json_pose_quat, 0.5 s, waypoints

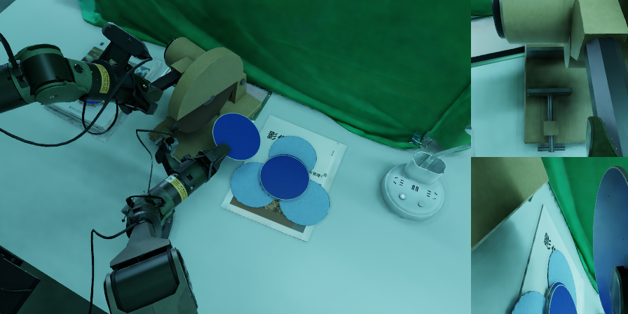R 447 -41 105, 96 -20 -20, 12 -37 92, 3. L 414 94 264, 64 -13 -76, -19 -98 0, 24. Camera 106 -265 829, 41 23 -88, 50 -87 1
{"right": {"position": [0.447, -0.041, 0.105], "rotation": [0.414, 0.676, 0.381, 0.476], "gripper": 0.003}, "left": {"position": [0.414, 0.094, 0.264], "rotation": [0.035, 0.934, -0.091, 0.344], "gripper": 0.024}}

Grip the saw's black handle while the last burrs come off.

{"right": {"position": [0.471, -0.089, 0.107], "rotation": [0.137, 0.762, 0.132, 0.619], "gripper": 0.000}, "left": {"position": [0.415, 0.094, 0.261], "rotation": [0.035, 0.935, -0.091, 0.342], "gripper": 0.000}}
